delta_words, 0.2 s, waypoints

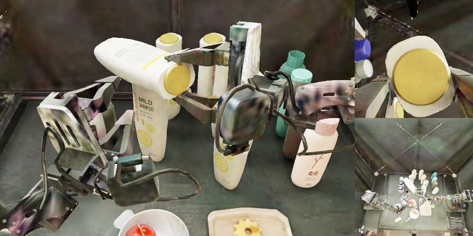R -7 261 380, -91 11 40, 0 -96 27, 40. L -79 292 370, 44 -6 90, -21 -98 3, 52. Camera 577, 0 66 75, 100 1 0

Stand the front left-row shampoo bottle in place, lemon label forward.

R left 9 down 15 away 12 tipaway 2 ccw 1 tipleft 1 close 40 L left 1 near 1 tipaway 0
